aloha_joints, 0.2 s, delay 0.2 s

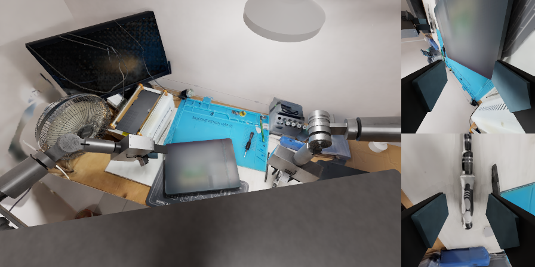R joints 143 -50 -4 100 -125 69 -71, 258 -355 41, 0 0 -100, 66 75 0, 47. L joints -109 -75 138 -78 113 -49 -16, 393 102 112, 8 -75 -66, 13 66 -74, 58. Torso joints 48. Base. Head -9 60. Camera 76 -10 769, 49 -7 -87, -15 -99 0
[-1.900, -1.310, 2.408, -1.356, 1.980, -0.859, -0.282, 0.71, 2.497, -0.866, -0.075, 1.747, -2.176, 1.205, -1.237, 0.58, 0.048, 0.000, 0.000, 0.000, -0.150, 1.051]

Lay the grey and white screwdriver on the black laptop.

[-1.900, -1.310, 2.408, -1.356, 1.980, -0.859, -0.282, 0.70, 2.464, -0.885, -0.093, 1.688, -2.199, 1.155, -1.249, 0.56, 0.048, 0.000, 0.000, 0.000, -0.150, 1.048]
